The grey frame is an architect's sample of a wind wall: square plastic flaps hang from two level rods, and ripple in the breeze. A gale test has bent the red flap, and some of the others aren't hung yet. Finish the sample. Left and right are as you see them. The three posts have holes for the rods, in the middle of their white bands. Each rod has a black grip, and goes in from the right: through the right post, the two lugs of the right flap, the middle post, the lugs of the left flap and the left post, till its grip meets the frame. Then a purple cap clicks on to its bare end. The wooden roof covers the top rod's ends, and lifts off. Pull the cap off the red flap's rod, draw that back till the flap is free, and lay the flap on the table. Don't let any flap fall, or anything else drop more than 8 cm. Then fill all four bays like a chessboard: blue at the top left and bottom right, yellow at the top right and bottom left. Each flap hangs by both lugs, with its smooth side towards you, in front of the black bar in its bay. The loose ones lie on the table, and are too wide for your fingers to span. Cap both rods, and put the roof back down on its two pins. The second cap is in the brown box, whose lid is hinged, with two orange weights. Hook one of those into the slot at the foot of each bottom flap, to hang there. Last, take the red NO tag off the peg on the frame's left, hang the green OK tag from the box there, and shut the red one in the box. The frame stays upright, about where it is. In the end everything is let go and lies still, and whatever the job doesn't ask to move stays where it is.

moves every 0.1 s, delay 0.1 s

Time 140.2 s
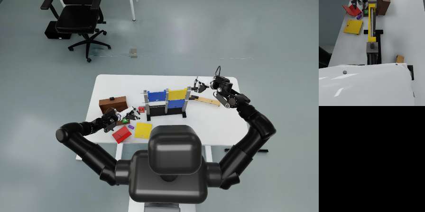C562 R553724397435576495491499600017e605668313 L465767371590543495495523597031e402680312

L478527498510516518500e504505507
L479525497510517517500e504505506
L480523497509517516500e504505506
L482522495508516515500e504505506
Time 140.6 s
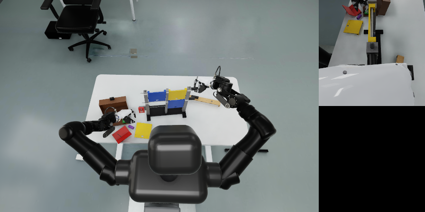C562 R553724397435576495491499600017e605668313 L455779369570569482518508598031e403682315

L484520494507516513500e504505505
L485518494506515512500e503505505
L486516495505514511500e503504504
L489513495504512509500e503504504
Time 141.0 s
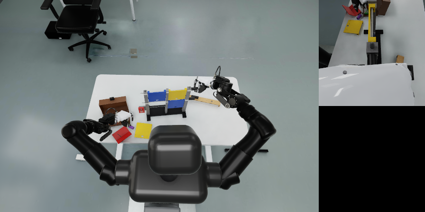C562 R553724397435576495491499600017e605668313 L449785367553581475536504593031e404683316

L491511495503509507500e502503503
L494508496502507505500e502502502
L496505498501504503500e501502502
L498502500e501501501
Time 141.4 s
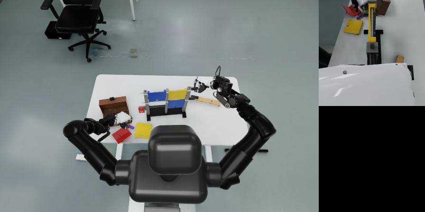C562 R553724397435576495491499600017e605668313 L446789365542586473547505588031e405684317

hold
hold
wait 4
L502506499
L503512498
